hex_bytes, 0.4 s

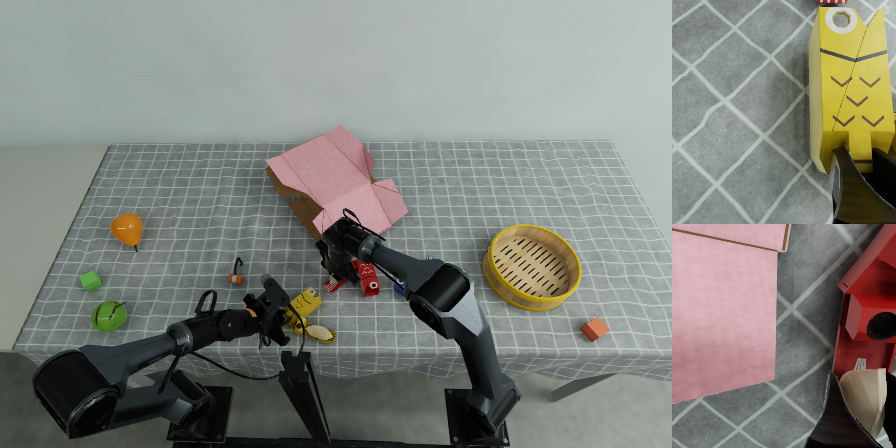R -18 910 468, -3 100 3, 66 4 -75, 22. L -145 893 349, 42 83 36, 66 -1 -75, 12. Camera 939, -2 82 57, 100 2 0

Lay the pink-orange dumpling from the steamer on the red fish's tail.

80181183F800800800FFF800800800800800800FFF
